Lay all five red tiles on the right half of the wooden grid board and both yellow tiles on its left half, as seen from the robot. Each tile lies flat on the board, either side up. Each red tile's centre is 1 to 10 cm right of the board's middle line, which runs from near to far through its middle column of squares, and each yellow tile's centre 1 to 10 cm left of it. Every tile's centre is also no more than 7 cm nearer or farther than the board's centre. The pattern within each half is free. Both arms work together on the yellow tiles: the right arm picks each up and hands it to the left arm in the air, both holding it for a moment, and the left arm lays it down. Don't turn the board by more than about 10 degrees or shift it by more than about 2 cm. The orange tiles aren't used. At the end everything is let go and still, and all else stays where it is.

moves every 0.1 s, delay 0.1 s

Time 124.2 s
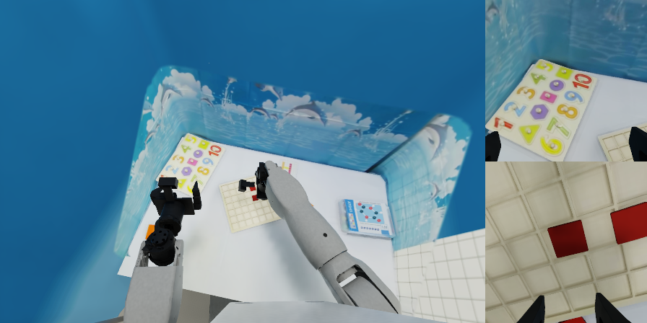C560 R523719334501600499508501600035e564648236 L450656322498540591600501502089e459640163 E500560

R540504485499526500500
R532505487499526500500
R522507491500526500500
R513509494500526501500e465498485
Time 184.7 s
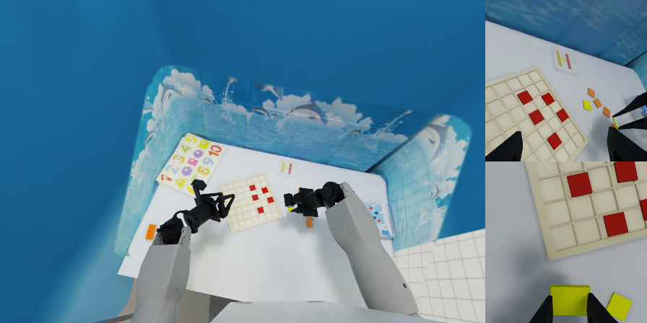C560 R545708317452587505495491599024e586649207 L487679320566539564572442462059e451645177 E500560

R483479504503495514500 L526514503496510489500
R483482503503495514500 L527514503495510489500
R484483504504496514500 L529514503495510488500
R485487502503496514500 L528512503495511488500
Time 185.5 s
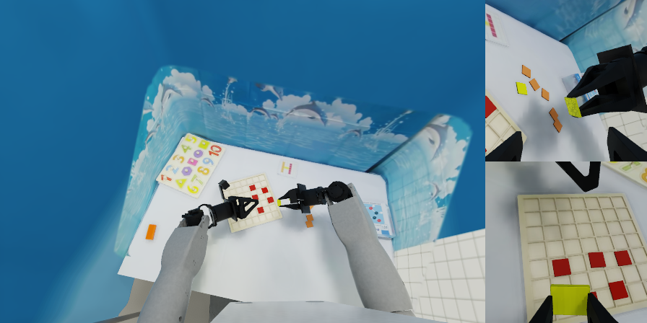C560 R532698319420560505490479597024e581650209 L510691319591518536534418454059e448649196 E500560

R488494501503496514500 L519505505495510489500
R489496500503495514500 L517504505495510488500e495499536
R490496501503495514500 L515503505496510488500e495498537
R492497501504496514500 L511502505496510489500
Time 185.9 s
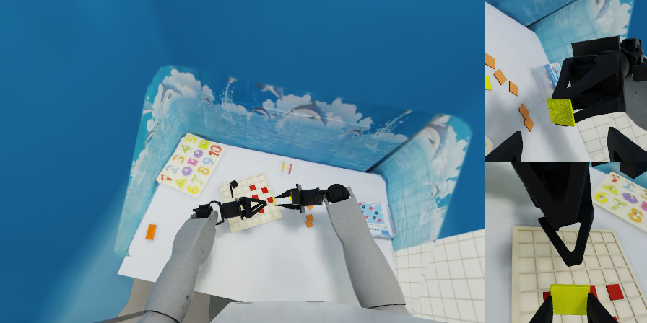C560 R527696319409542503490473596024e578650212 L519694318598503521512410457059e448650208 E500560

R494497501504496514500 L508501507496510490500
R495498500503496511500e508497511 L508498507496510489500
R497499500502497507500e513497510 L509496506496510489500
R501499500501498503500 L506496506497507491500
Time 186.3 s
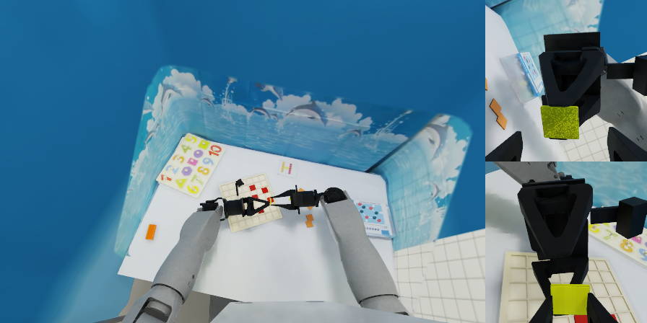C560 R523696319403524500492468594024e578650215 L523695318599488506491408463059e448650221 E500560

R505498502 L506496506498506493500
R503498501 L503496504499503496500
R501498500e507497501 L502498504
R500497499e506497501 L500496503
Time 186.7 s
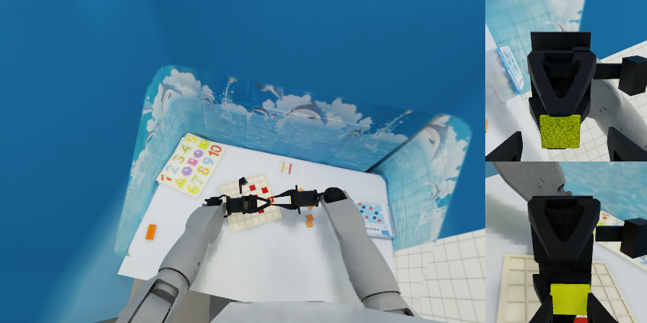C560 R524696320402522500492467594024e580650217 L525695319598479500480408467059e450649229 E500560

R502498500 L500497502
R502498500 L500497501
R499498499 L500497502
R499498499 L500497501
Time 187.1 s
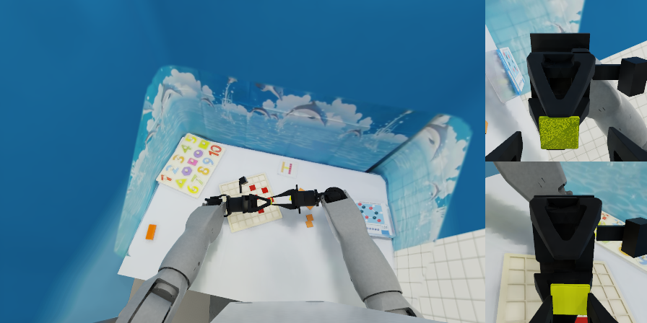C560 R525696320402522500492467594024e581650217 L525695319598479500480408466059e450648229 E500560

L501498501
L501498500
L500498501
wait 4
R500498500
R500498500
L500498500
hold
L500498500
hold
R500498501 L500498499
L500498500
hold
L500498500
L500498500
L501499500500500500487
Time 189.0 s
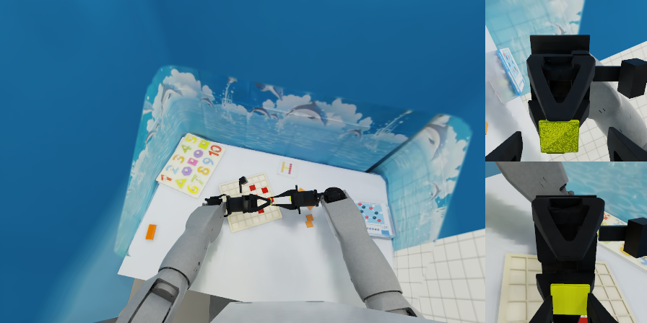C560 R524696319403522499492467594024e581650217 L525695319598479500480408466059e450648229 E500560

R500498500 L502499501500500500487
R500498500 L503499501500500500493
L503499501
L502498501
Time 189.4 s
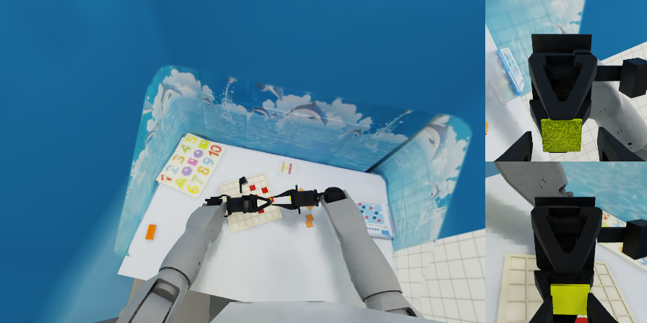C560 R524696320403522499492467594024e581650217 L525695319598479500480408467045e450648229 E500560

L501498501e496497503
L501498501
hold
L498499501
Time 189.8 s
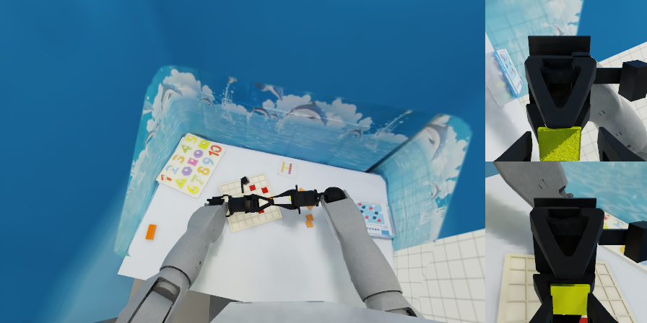C560 R524696320403522499492467594024e581650217 L526694319598478500479408467045e450648230 E500560

hold
hold
hold
hold
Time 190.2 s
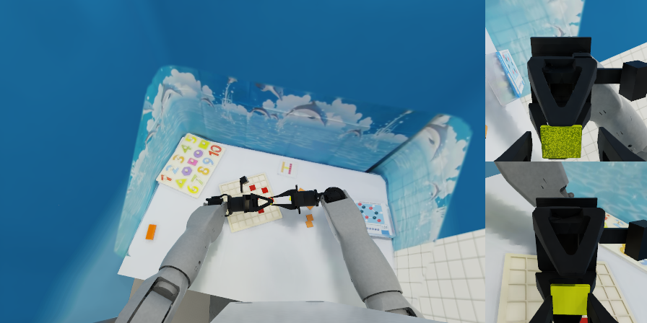C560 R524696320403522499492467594024e581650217 L526695320598479500480408466045e450648230 E500560

hold
hold
hold
hold
hold
hold
hold
R500498500
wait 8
L500499500500500500473
L500499501500500500473
L500499501500500500485
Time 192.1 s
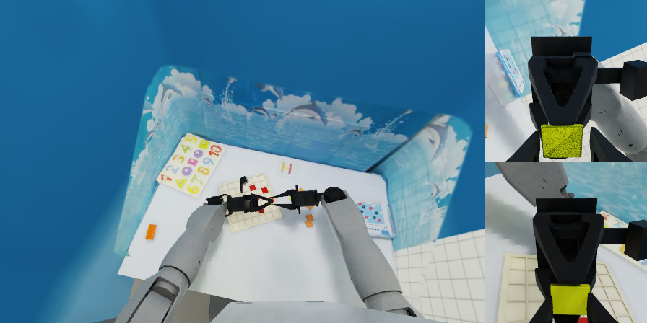C560 R524696320403522499492467594024e581650217 L526695320598479500481408466029e450648230 E500560

hold
hold
hold
L500499500500500500506
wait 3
R500498500
L500498500
L500498500
hold
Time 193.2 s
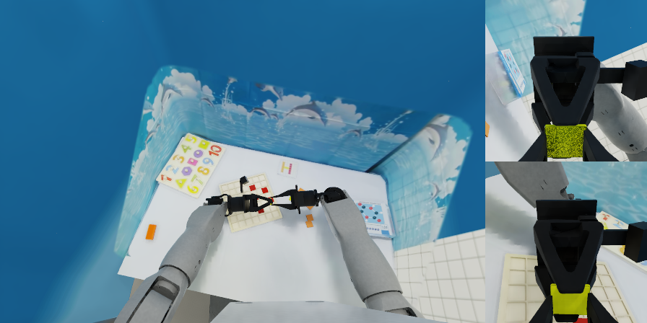C560 R524696320403522499492467594024e581650217 L526695320598479500480408466024e450648231 E500560

L500498500
L500498500
hold
L500498500
hold
hold
L501498500
L501498499
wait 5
R500498500500500500521
R500498501500500500521
R500498501500500500513
hold
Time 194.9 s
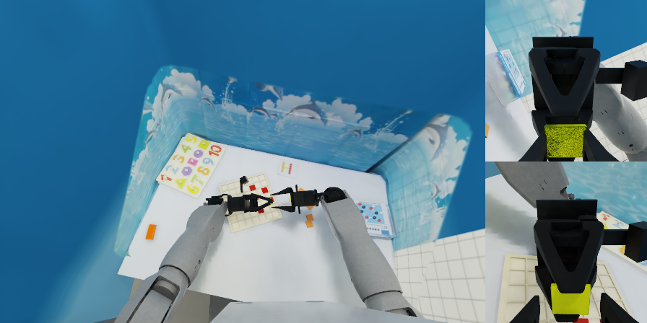C560 R524696320402522499492467594042e581650217 L526695320598479500480408466024e450648231 E500560

hold
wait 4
R505498500498502495500 L497499500504504502500
R511498501496504490500 L495500500508507504500
R519500504494508484500 L490501503516512507500
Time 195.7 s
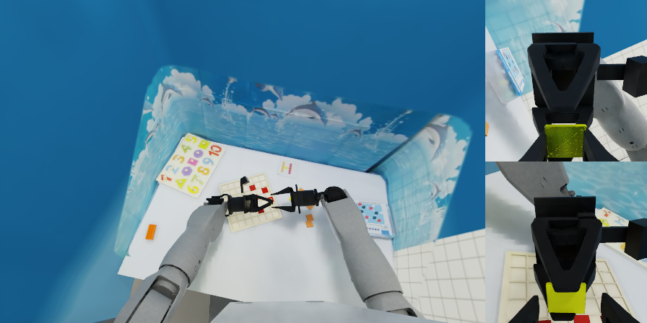C560 R525696320404527500491469594043e582650216 L526695319598480497480409464024e449648232 E500560

R527503508492512480500 L486501506520515509500
R532513508490511477500 L482503510522516510500
R533517512490511478500 L481502511522516510500
R532522517491511478500 L480506511522516510500e482479540
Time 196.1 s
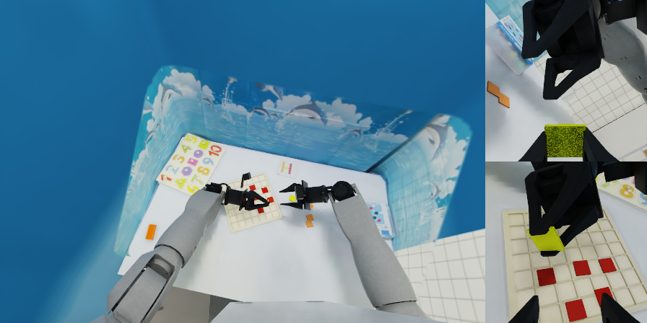C560 R535699323416553509498481598043e586649213 L522698318596496473481419445024e444644244 E500560

R529523519491511478500 L479509511521516509500e484478538
R523521520491511478500 L476511514522517510500
R520522518491511478500 L475510518522516510500
R515523512491511478500 L479509517522516509500
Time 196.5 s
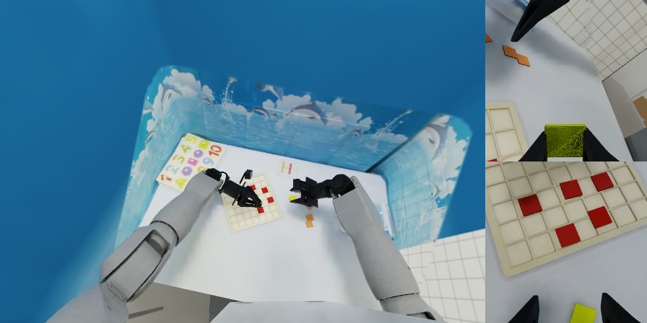C560 R547710330439579511510493599043e589649217 L515704320586520453476435428024e439637257 E500560

R512523509490511478500 L483511514521517509500
R508521507490512478500 L484513511521517509500
R504518506491511478500 L485512511521516509500e489482520
R500513505491511479500 L486512510521516509500e484483517
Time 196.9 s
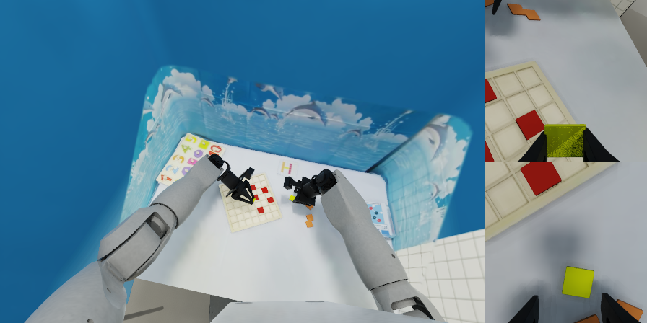C560 R553720332470595507525501597043e587649223 L509710324569546444465454419024e438632266 E500560

R500511503490511479500 L483511509521517510500
R500507503493509483500 L485507514522517509500
R500503505495507487500e479498515 L488506511522517508500
R500500503497504493500e480499506 L490508506521517509500
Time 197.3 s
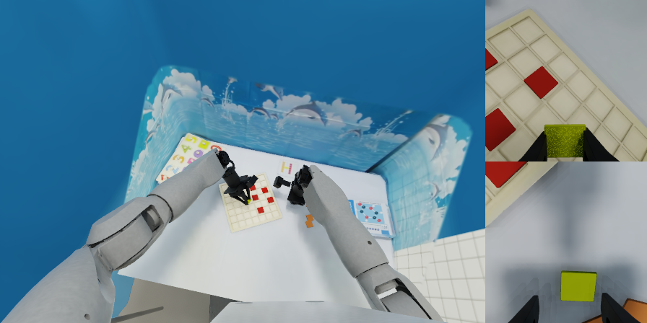C560 R553725333497600498538503592043e582648231 L503716327548570447450473418024e433628270 E500560

R496500501 L491507504521517509500
R493499497 L491507504521517509500
R499498499 L491506504521517509500
Re489500496 L492505504520517509500
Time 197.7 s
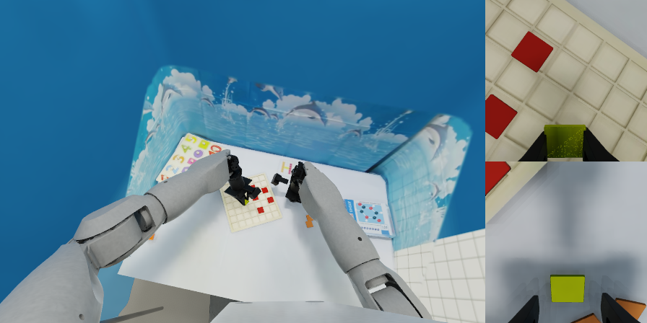C560 R552724335501600497540502591043e577648233 L500722328526589462434488426024e427625270 E500560

Re486500495 L494502506521517509500
R497500498 L495501506521516509500
R492500497 L496500504521517509500
L496500502516513507500
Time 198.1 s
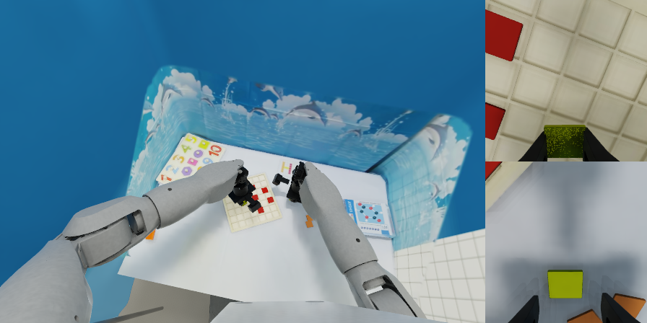C560 R553724334501600497541502591043e575649232 L498724329507599486418498443024e422623270 E500560

R504498502 L497499502512509505500
R504498501e490499497 L497498503506504502500
R502498501e490499497 L497496505503502501500
R496499499 L499496503
